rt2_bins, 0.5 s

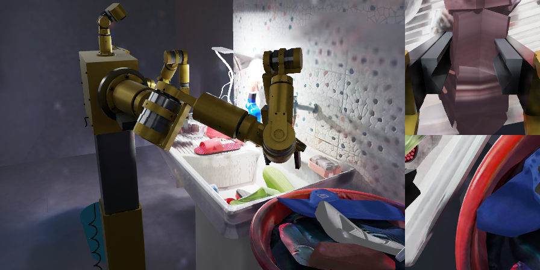R 436 -460 357, 25 4 -97, 58 -81 11, 91. L 364 325 256, 1 -1 -100, -26 -97 1, 32. Camera -240 -1392 881, 35 87 -34, 93 -38 0

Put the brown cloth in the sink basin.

0 128 128 128 128 128 128 0 153 56 158 120 114 124 255
